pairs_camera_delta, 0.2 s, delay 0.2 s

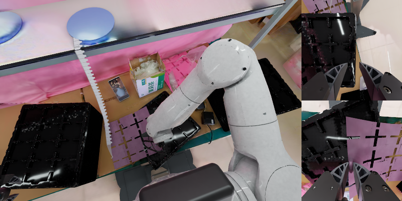R 20 167 776, -4 28 96, -94 31 -13, 8. L -468 306 487, 2 40 91, 3 91 -40, 41. Camera 872, 0 -39 -92

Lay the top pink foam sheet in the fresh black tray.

R: position x=+26 y=-14 z=+6 rotation rx=-0.1 ry=-1.4 rz=-4.2 grip=-8 | L: position x=+0 y=+0 z=+0 rotation rx=+0.0 ry=+0.0 rz=+0.0 grip=+1
